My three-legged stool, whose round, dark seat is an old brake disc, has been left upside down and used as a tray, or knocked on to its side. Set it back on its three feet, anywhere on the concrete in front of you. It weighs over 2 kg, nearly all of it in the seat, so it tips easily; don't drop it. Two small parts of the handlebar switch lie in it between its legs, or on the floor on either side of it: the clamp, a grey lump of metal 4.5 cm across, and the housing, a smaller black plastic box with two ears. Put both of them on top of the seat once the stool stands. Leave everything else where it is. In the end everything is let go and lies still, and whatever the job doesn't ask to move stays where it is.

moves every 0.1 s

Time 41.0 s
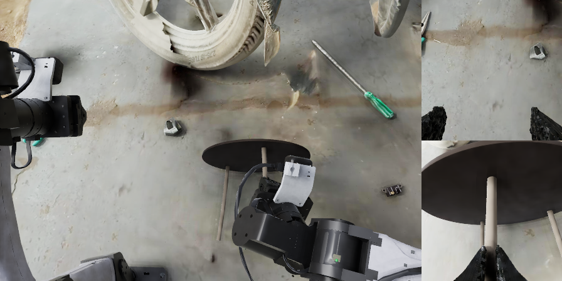C567 R510666296482563576592537492009 L420640322500589546600500500067

R490506487509497497492
R493504490507498499492
R495504492506499501492
R497504492506500503492
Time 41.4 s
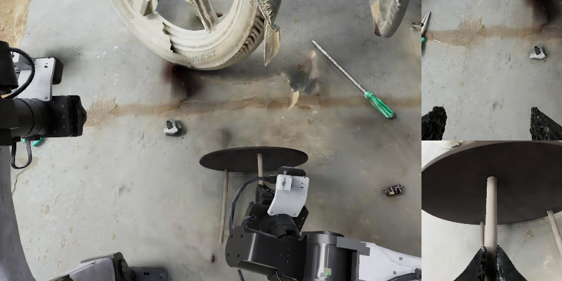C567 R508667294482559579594533497009 L420640322500589546600500500067

R497505491506500503492
R497505491506500503492
R498505491506501503492
R498505491506501504492
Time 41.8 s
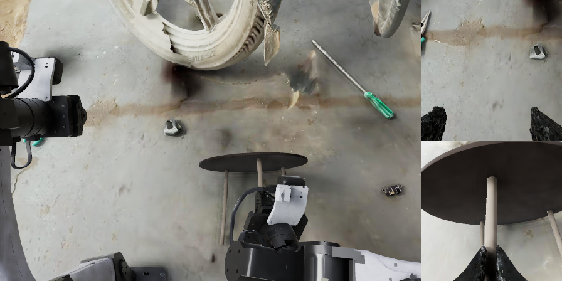C567 R508668291482555582595532499009 L420640322500589546600500500067

R498504494505501504492
R498503496503501504492
R498502498502501504492
R498502498502501504492
R498502498502501504492
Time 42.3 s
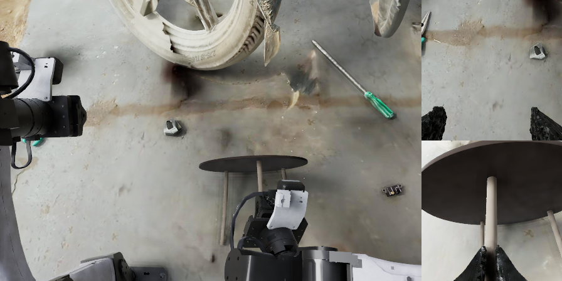C567 R508668290482553583595532500009 L420640322500589546600500500067

R498502497502500504492
R498501498502500504492
R498500499501500504492
R497499499499500504492
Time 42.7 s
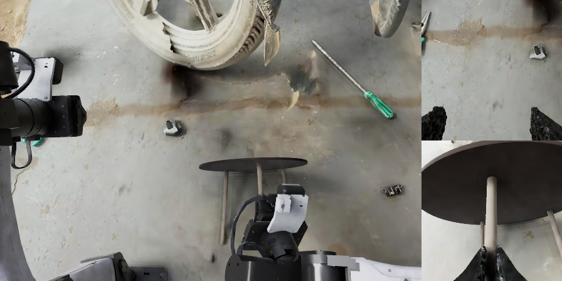C567 R508669290482551584595533501009 L420640322500589546600500500067

R497498499499500504492
R497498499499500503492
R497498499499500503492
R497498499499500503492
R497498499499500503540
R497498499499500503540
R499500498498499500540
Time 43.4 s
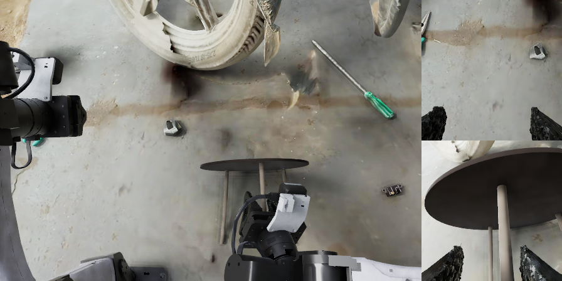C567 R507667291480548586592540499050 L420640322500589546600500500067

R502506496496497496516
R502508496496497494508
R502508496496497494500
R502508496496497494500
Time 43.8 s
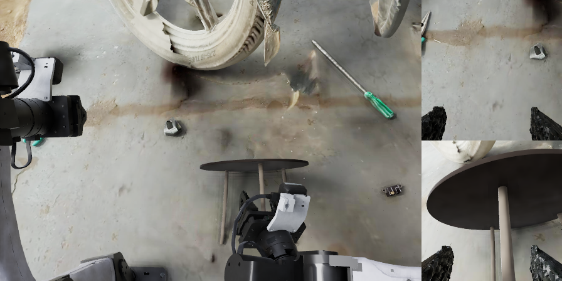C567 R506667290479548585591541499061 L420640322500589546600500500067

R502507497497497494500
R506499485497498495500 L506505498502505499500
R509489474498499497500 L511509497504510498500
R511482467 L516512495505514498500
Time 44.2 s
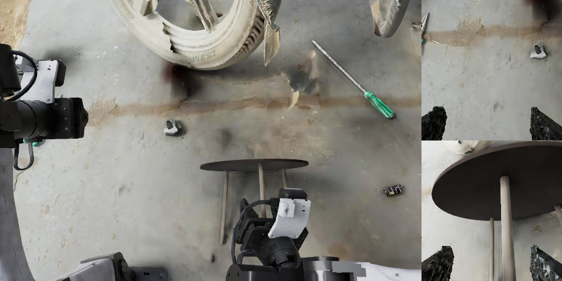C567 R506664285476552582592539502061 L421643321501588547600500497067

R519486479494504504500 L524513494508520496500
R527492495489509507500 L530514495510524494500
R529497507485510511500 L534516495511527493500
R526497510482509515500 L535515496512529493500
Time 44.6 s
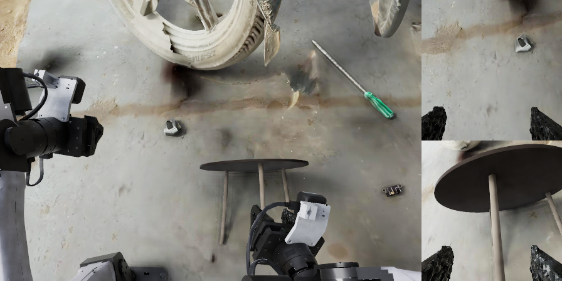C567 R512660283476558578588548491061 L427649319513585550597498477067

R520499509481507516500 L536514497513530493495
R515502507480505516500 L537514497514530493495
R511504505479503516495 L537514497514530492495
R509503504479502516495 L538514496514531492500
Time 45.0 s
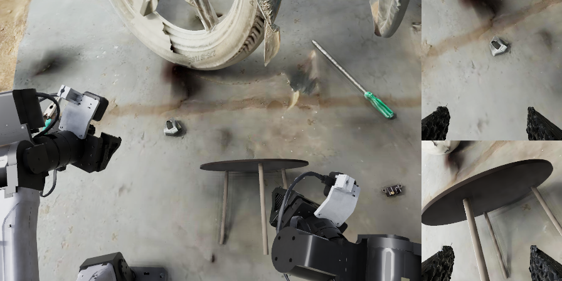C567 R521659288474568568576558471059 L435656317530580552589497454061

R506501504480500517500 L538513495514531492500
R503499504480499518500 L539513494514531492500
R501497504481498519500 L539512492514531491500
R499495503481497520500 L539512492514532491500
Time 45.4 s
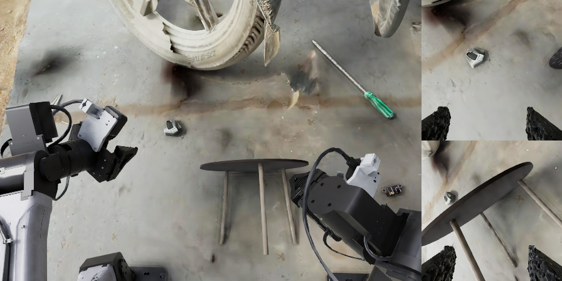C567 R527660292468576556562562451057 L443662317546573550574498433061

R497495502481496521500 L541512490514532491500
R497496502482496522500 L542512489514533491500
R497498501482495522495 L541513488513532491494
R497499502481495522495 L540514488513532490494
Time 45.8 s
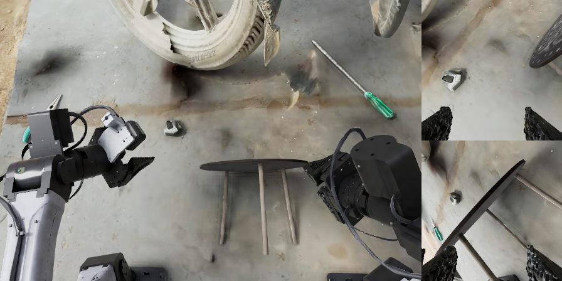C567 R533659296457578546544562435054 L452668315562566543553505415057

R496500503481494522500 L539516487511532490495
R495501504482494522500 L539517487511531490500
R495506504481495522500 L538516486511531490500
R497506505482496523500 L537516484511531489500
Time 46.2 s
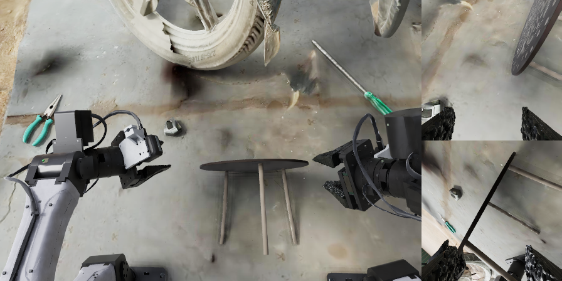C567 R536661300445577532530554421053 L461675314574560530528512405054

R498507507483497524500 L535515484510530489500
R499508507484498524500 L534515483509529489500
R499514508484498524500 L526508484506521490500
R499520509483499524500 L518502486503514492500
